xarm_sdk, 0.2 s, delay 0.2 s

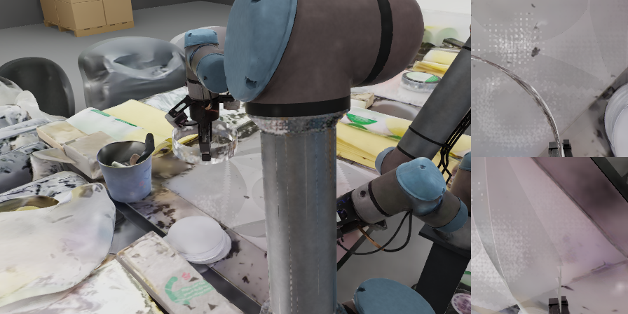R 260 105 82, 66 17 -73, -61 70 -38, 2. L 571 108 164, 0 1 -100, -70 71 1, 4. Camera -55 676 669, 58 -63 -52, -73 -68 1
right.set_servo_cartesian([259.9, 104.9, 82.2, -152.6, 34.3, -122.5])
right.set_gripper_position(22)
left.set_servo_cartesian([571.3, 108.0, 164.1, 179.7, 0.1, -135.2])
left.set_gripper_position(42)

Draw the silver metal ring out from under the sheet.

right.set_servo_cartesian([215.6, 90.7, 30.9, -146.5, 32.5, -115.2])
right.set_gripper_position(0)
left.set_servo_cartesian([572.0, 106.6, 164.0, 179.8, 0.1, -135.2])
left.set_gripper_position(0)
